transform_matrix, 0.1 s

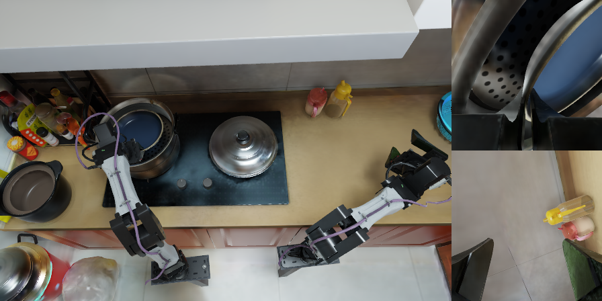R 270 -556 290, 78 -54 -31, -14 32 -94, 86. L 399 328 205, 47 6 -88, 87 15 48, 5. Camera -127 23 1152, 46 0 -89, -11 -99 -5
right matrix: -0.604 -0.142 0.784 0.270 -0.777 0.324 -0.539 -0.556 -0.178 -0.935 -0.307 0.290; gripper: 0.086
left matrix: -0.158 0.866 0.474 0.399 0.987 0.149 0.057 0.328 -0.021 0.477 -0.879 0.205; gripper: 0.005

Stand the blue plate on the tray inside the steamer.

right matrix: -0.603 -0.143 0.785 0.270 -0.777 0.326 -0.538 -0.556 -0.179 -0.934 -0.308 0.290; gripper: 0.087
left matrix: -0.158 0.865 0.477 0.394 0.987 0.140 0.073 0.327 -0.003 0.482 -0.876 0.205; gripper: 0.000
